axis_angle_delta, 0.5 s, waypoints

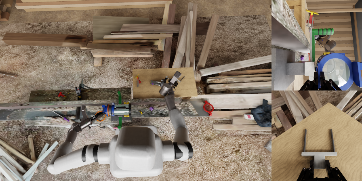R 563 -372 75, 54 -50 -67, -68 -73 0, 26. L 292 246 125, 50 -87 0, 0 0 100, 5. Camera 55 -8 1349, 32 0 -95, -3 -100 -1

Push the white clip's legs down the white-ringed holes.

right position: 0.0 0.0 2.5; rotation: 0.33 0.92 -0.23 0.8; gripper: 0.0
left position: 0.1 0.1 0.1; rotation: 0.45 0.86 -0.25 0.2; gripper: 0.0
